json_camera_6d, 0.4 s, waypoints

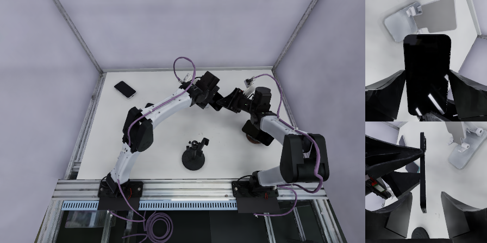R 193 -93 845, -65 -44 62, 62 16 76, 52. L 138 -131 872, 22 -25 95, 58 -75 -33, 71. Camera 847, -2 -50 -87
{"right": {"position": [0.193, -0.093, 0.845], "rotation": [0.436, -0.884, -0.167, 0.625, 0.164, 0.764], "gripper": 0.052}, "left": {"position": [0.138, -0.131, 0.872], "rotation": [-0.787, -0.617, 0.019, 0.578, -0.748, -0.326], "gripper": 0.071}}

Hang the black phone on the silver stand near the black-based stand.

{"right": {"position": [0.193, -0.093, 0.845], "rotation": [0.436, -0.884, -0.168, 0.624, 0.162, 0.765], "gripper": 0.048}, "left": {"position": [0.139, -0.129, 0.873], "rotation": [-0.779, -0.626, 0.017, 0.588, -0.741, -0.324], "gripper": 0.029}}
